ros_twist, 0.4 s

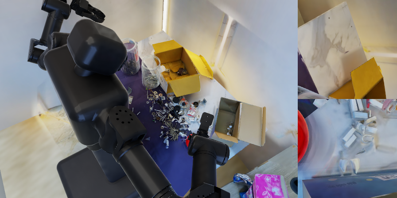R 369 -265 38, 39 31 -87, 63 -78 0, 14. L 261 539 247, 69 -42 -59, -49 -87 3, 26. Camera -70 -553 1097, 27 48 -83, 86 -51 -1

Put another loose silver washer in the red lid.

right_twist: {linear: {x: 0.000, y: -0.001, z: -0.028}, angular: {x: 0.00, y: 0.00, z: 0.00}}
right_gripper: {position: 0.000}
left_twist: {linear: {x: 0.000, y: 0.000, z: 0.000}, angular: {x: 0.00, y: 0.00, z: 0.00}}
left_gripper: {position: 0.026}
